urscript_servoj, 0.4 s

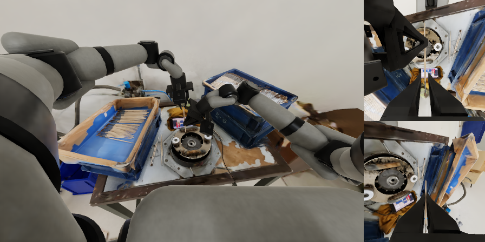R joints -26 36 -31 -118 -30 -51 -73, 418 47 234, -3 62 -79, -10 78 62, 3. L joints -72 32 -62 -75 -8 -57 -80, 490 58 263, -13 -16 -98, -4 99 -16, 15. Torso joints 680. Base. Camera 66 60 607, 70 1 -71, 1 -100 0
servoj([-0.4592, 0.6222, -0.5412, -2.0631, -0.5254, -0.8872, -1.2662]) # right
rq_move(246) # right
servoj([-1.2598, 0.5630, -1.0868, -1.3086, -0.1354, -1.0035, -1.3940]) # left
rq_move(212) # left
set_torso([0.680])
set_base([0.000, 0.000, 0.0000])

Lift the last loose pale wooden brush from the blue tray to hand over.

servoj([-0.4751, 0.6762, -0.5064, -2.0409, -0.4797, -0.9268, -1.2624]) # right
rq_move(255) # right
servoj([-1.2882, 0.6788, -1.1200, -1.3412, -0.0696, -0.9890, -1.4006]) # left
rq_move(210) # left
set_base([0.000, 0.000, 0.0009])
